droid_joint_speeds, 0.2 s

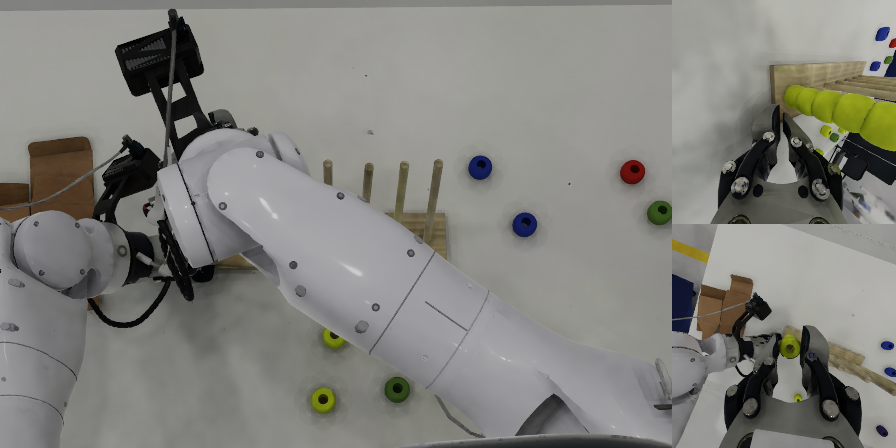R joints -12 -105 29 -47 -47 35 61, 582 136 232, 56 18 -81, 31 -95 0, 28. L joints 30 -81 -79 -21 39 -22 -62, 544 159 18, 21 -64 -74, -7 -77 64, 0. Camera 190 40 1052, 35 -3 -94, -8 -100 0

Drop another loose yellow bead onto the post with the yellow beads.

[0.01, -0.01, 0.00, 0.03, 0.01, -0.01, -0.01, 0.65, 0.00, 0.00, 0.00, 0.00, 0.00, 0.00, 0.00, 1.00]
